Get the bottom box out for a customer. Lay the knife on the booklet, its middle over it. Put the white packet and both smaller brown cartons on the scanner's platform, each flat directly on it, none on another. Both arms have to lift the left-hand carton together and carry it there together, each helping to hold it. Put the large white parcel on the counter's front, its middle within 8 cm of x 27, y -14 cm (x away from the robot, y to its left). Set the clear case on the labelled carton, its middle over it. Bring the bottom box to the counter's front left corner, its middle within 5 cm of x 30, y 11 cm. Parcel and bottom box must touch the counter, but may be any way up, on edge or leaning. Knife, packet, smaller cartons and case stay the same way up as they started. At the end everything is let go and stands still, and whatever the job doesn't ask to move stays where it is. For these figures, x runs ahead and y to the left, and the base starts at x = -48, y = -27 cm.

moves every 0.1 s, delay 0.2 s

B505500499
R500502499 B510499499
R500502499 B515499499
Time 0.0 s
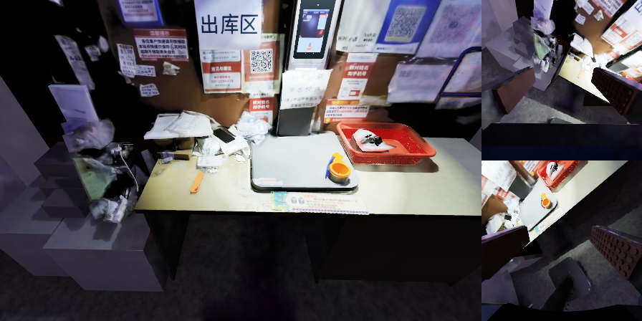C540 R627561309500582558578536449075 L368563326502564577587461530075 E500539

R500502499 B518499499
R500502499 B519498499
B519498500
B519498500
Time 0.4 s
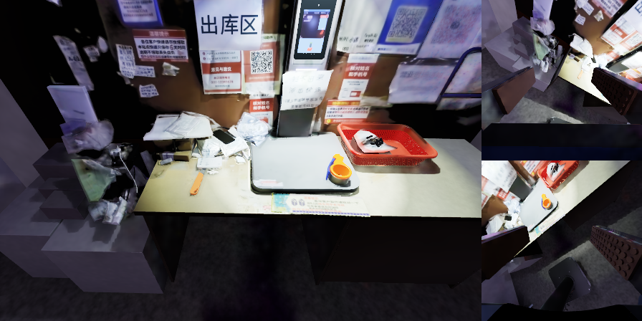C539 R626560309500582558578536448075 L368562328502564577587461530075 E500539

B519497499
B519497499
B519497499
B519497499
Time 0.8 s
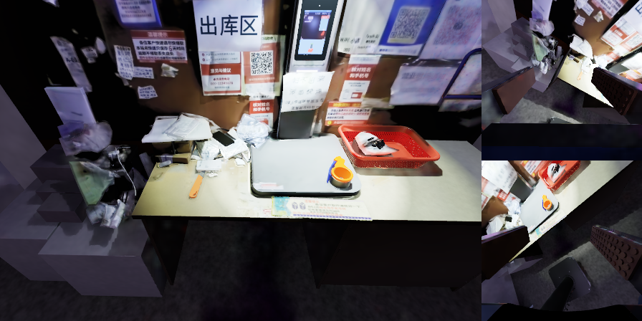C538 R628562313500582558578536449075 L370564329501564577587461531075 E500539

B519498499
B519498499
B519498499
B519497499
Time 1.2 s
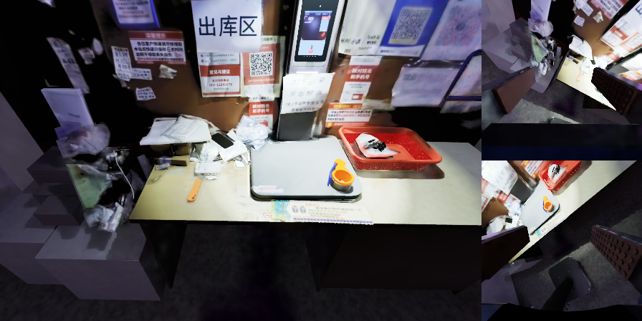C539 R624564310500582557578536449075 L366565327502564577587461530075 E500539

B519497499
B519497499
B519497499
B519497499
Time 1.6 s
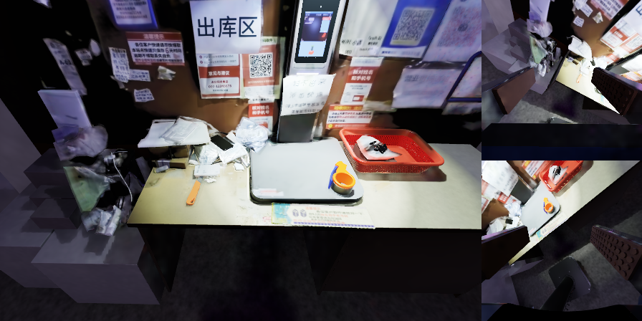C539 R626563308500582557578536449075 L368565326502564577587461530075 E500539

B520497499
B520498499
B520498499
B519498499
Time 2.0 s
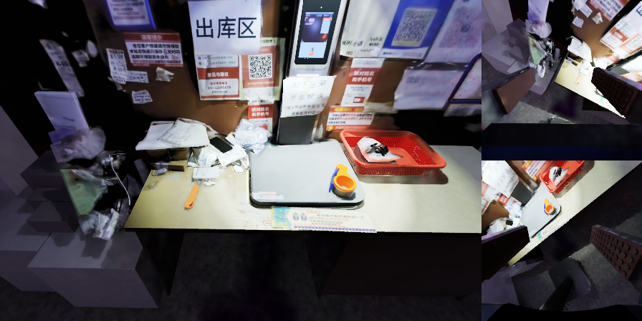C539 R626562310500582557578536449075 L368564326501564577587461531075 E500539

B519497499
B519497499
B519497499
B519497499
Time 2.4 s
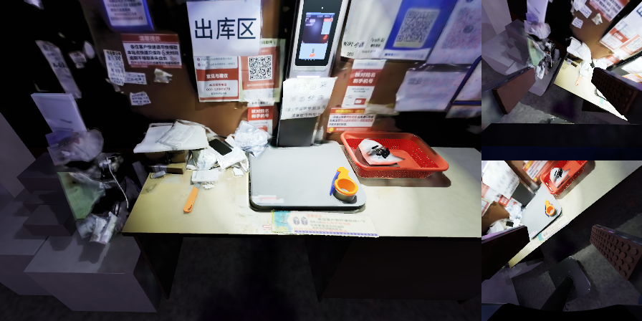C539 R625562310500582557578536448075 L367564328502564577587461530075 E500539

B519497499
B519498499
B519498499
B519498499
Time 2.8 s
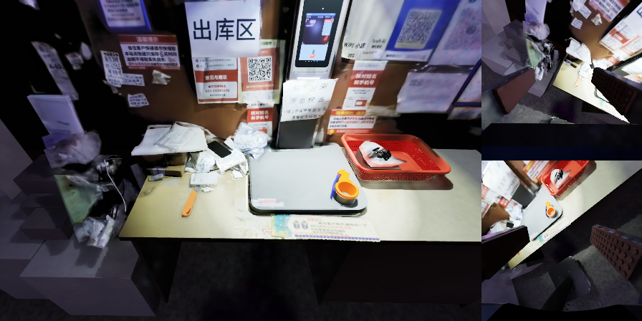C539 R628557307500582557578536448075 L370559326502564577587461530075 E500539

B519497499
B519497499
B519497499
B519497499
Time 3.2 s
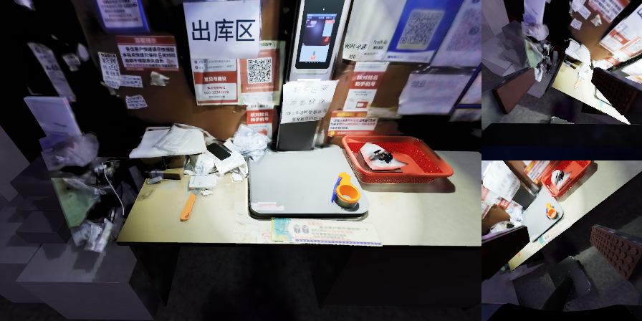C539 R622562308500582557578536449075 L364564326502564577587461530075 E500539

B519497499
B519497499
B519498499
B519498499
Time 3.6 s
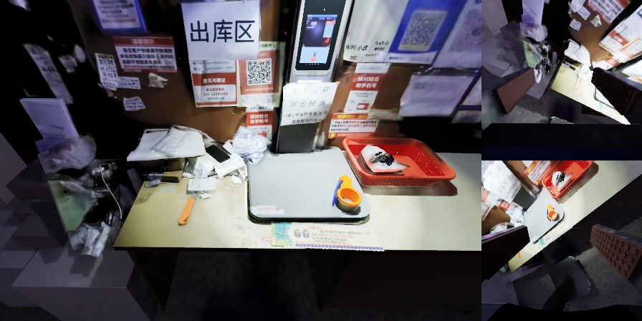C539 R625562307501582557577536448075 L367564328503564577587461529075 E500539

B520498499
B520497499
B520497499
B519497499
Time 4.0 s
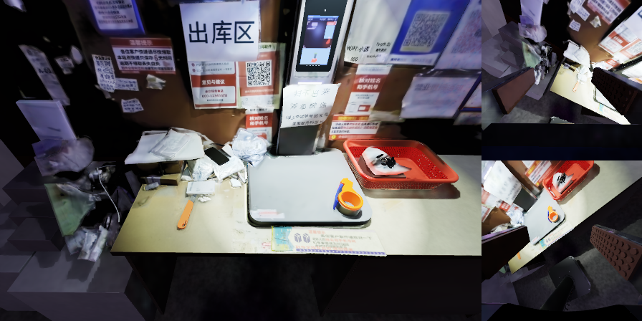C539 R626560311500582557578536449075 L368562328502564577587461530075 E500539

B519497499
B519498499
B519498499
B519498499
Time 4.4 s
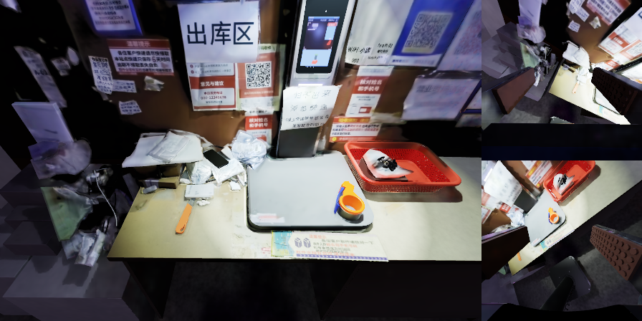C539 R627562311500582557578536449075 L369564327502564577587461531075 E500539

B519497499
B519497499
B519497499
B519497499
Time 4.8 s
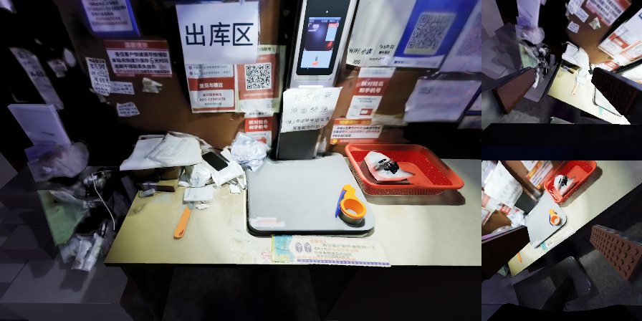C540 R630564309499582557579536450075 L372565322501564577586461532075 E500539

B519497499
B519497499
B519498499
B519498499
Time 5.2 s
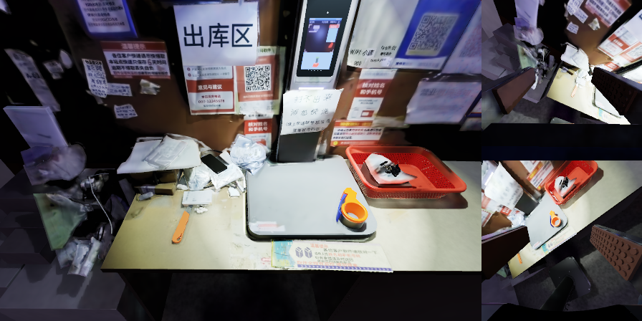C540 R627563310500582557578536449075 L369565328502564577587461530075 E500539

B519498499
B519497499
B519497499
B520497499
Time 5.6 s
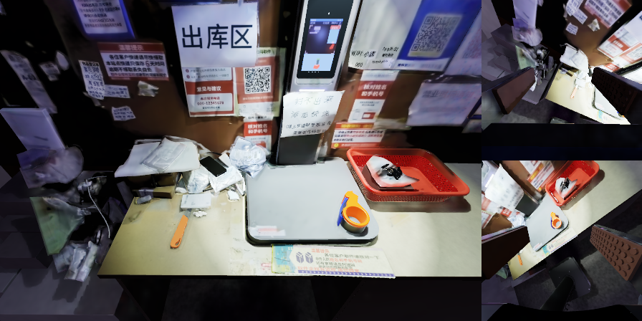C539 R625561310500582557578536449075 L367563326502564577587461531075 E500539

B520497499
B520498499
B519498499
B519498499
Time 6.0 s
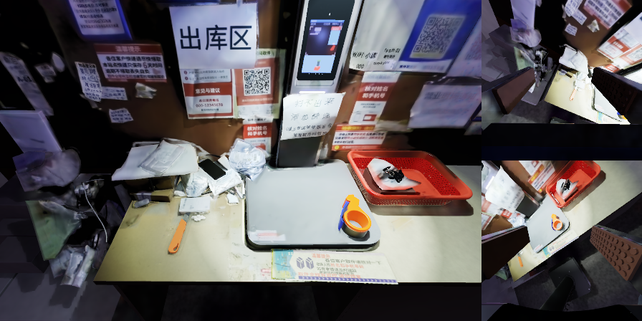C539 R626562312500582557578536449075 L368564328502564577587461531075 E500539

B519497499
B519497499
B519497499
B519497499
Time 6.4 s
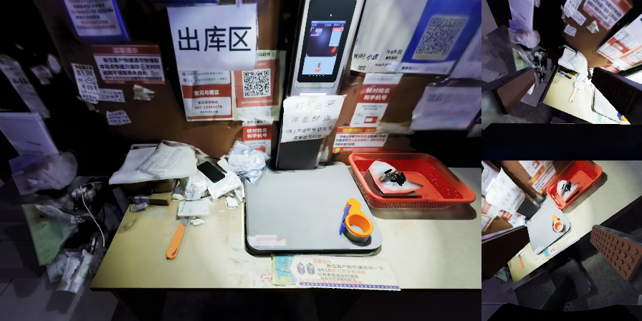C540 R628562309500582557578536449075 L370564326502564577587461530075 E500539

B519497499
B519497499
B519498499
B519498499
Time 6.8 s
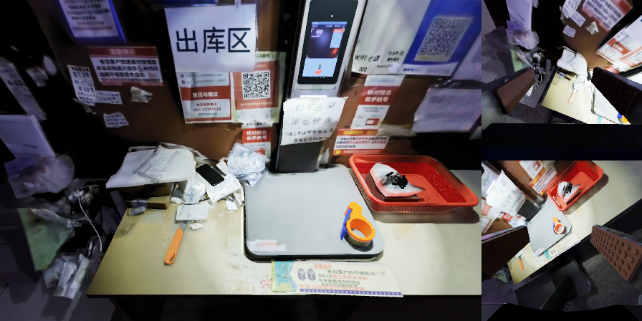C539 R624562307500582557578536449075 L366564325502564577587461530075 E500539

B519498499
B519497499
B520497499
B520497499
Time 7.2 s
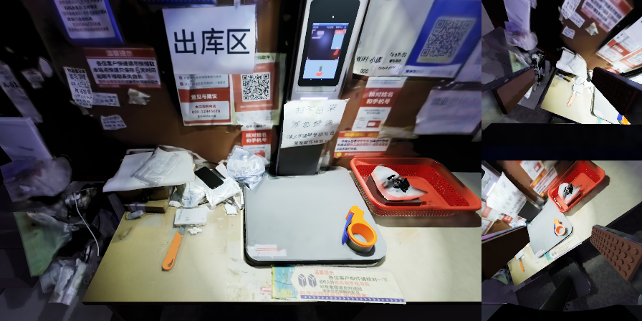C539 R625560312500582557578536448075 L367562330502564577587461530075 E500539

B520497499
B519498499
B519498499
B519498499
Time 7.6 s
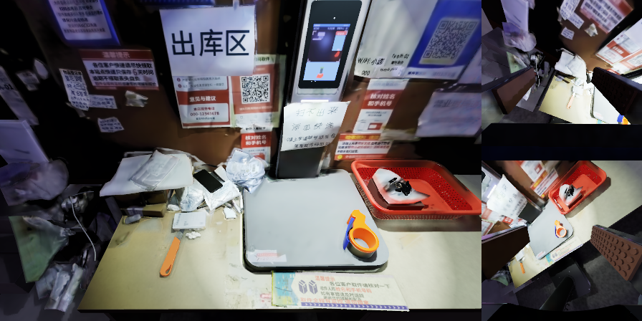C539 R624566308500582557578536449075 L366568325502564577587461531075 E500539

B519497499
B519497499
B519497499
B519497499
